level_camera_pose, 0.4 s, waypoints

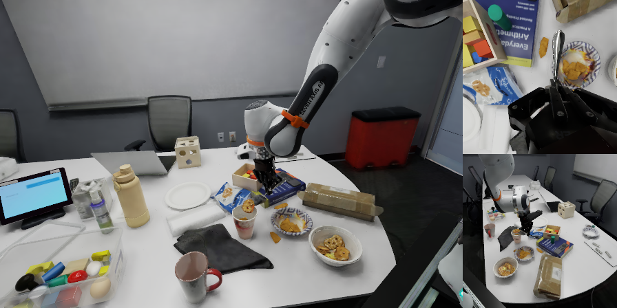R 106 495 713, 13 99 10, 60 1 -80, 7. Camera 630, -3 42 91, 100 7 0
R527624428513599510560501420007

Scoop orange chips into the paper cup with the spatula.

R525623428520596518558503419000
